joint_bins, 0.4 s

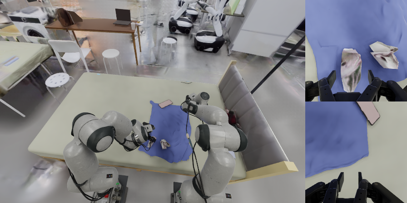R joints 0 23 -4 -113 9 158 -96, 709 -340 677, 37 2 -93, 92 -9 37, 35. L joints 12 17 -48 -149 -60 173 50, 374 20 559, 5 -41 -91, -42 -83 36, 74. Camera -57 -1 1655, 63 4 -77, 10 -99 3

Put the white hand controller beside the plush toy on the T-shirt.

128 128 128 128 128 128 128 100 138 75 126 117 129 83 116 213
